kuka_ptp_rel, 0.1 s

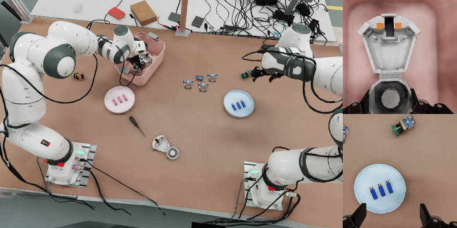R joints 4 -9 4 -138 0 130 3, 467 -459 219, 0 0 -100, 7 -100 0, 85. L joints -18 33 -5 -112 5 155 -3, 605 258 51, 16 -6 -99, -42 -91 -1, 63. Camera -184 -28 1122, 41 3 -91, 10 -99 2

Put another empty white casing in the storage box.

R: GRIP(85.0)
L: PTP_REL {A1 -0.02, A2 0.00, A3 -0.02, A4 -0.01, A5 0.05, A6 0.01, A7 -0.05}
L: GRIP(22.7)
